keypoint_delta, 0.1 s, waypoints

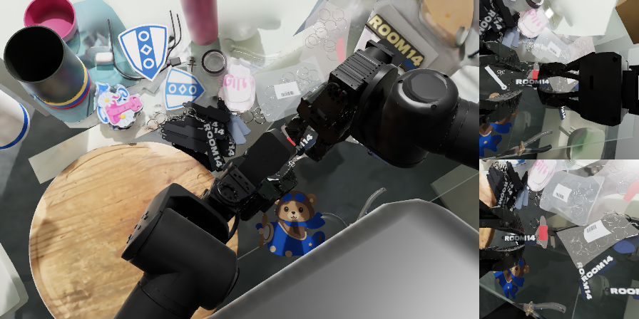R 110 898 190, -19 97 -18, 69 0 -73, 20. L 70 886 160, 45 79 43, 69 0 -73, 35. Camera 972, 0 98 18, 100 0 0

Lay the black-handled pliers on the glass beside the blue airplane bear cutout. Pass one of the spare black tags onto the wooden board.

R498498500506501495496501505 L507514508498501503504501497
